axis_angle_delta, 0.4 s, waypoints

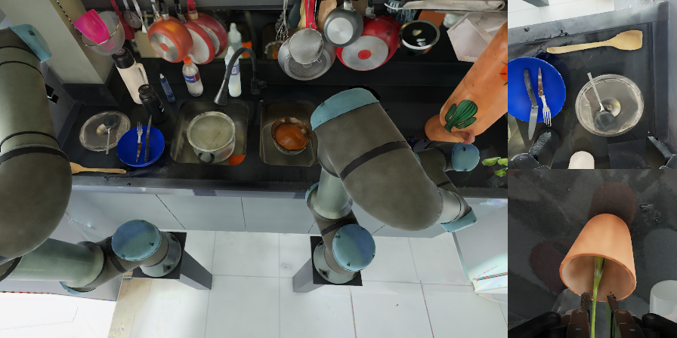R 397 -507 113, 60 24 -77, -56 81 -19, 18. L 384 629 355, 24 -4 -97, 17 99 0, 87. Camera -175 -47 972, 47 3 -88, 4 -100 -2

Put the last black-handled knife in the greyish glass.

right position: -3.5 -0.5 4.8; rotation: -0.73 0.16 0.66 1.3; gripper: 1.8
left rotation: 0.14 -0.12 -0.98 0.1
